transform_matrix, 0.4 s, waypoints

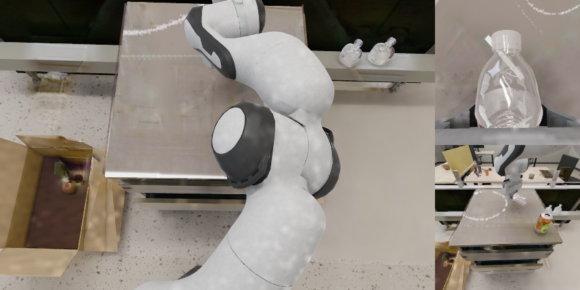R 702 -70 77, -14 -6 -99, 74 -67 -7, 65. Camera 146 -36 901, 31 0 -95, 1 -100 0
matrix: 0.654 0.743 -0.145 0.702 0.744 -0.666 -0.055 -0.070 -0.137 -0.071 -0.988 0.077; gripper: 0.065

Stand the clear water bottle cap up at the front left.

matrix: 0.397 0.868 -0.299 0.662 0.903 -0.310 0.298 -0.006 0.166 -0.388 -0.906 0.122; gripper: 0.062
